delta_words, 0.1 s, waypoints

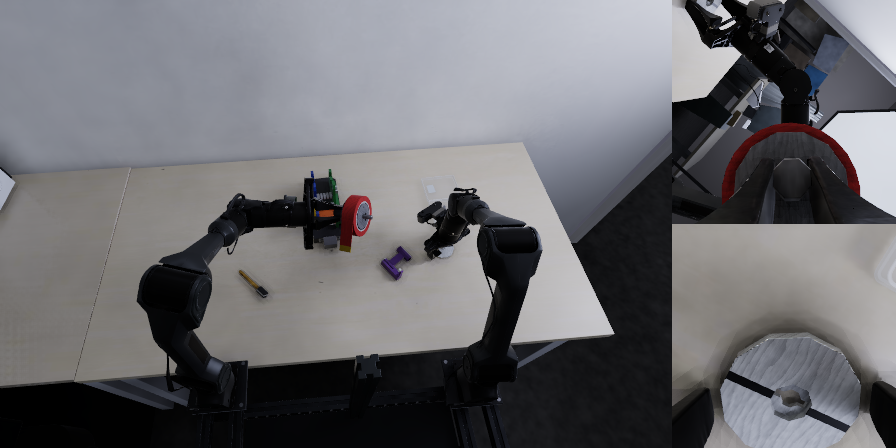R 308 992 554, -1 100 1, 81 0 59, 87. L -1 732 500, 96 21 17, 3 -72 69, 19. Camera 1005, -1 84 54, 100 1 0

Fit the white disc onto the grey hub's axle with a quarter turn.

R up 1 away 2 tipright 1 open 1 L near 1 tipaway 1 close 19
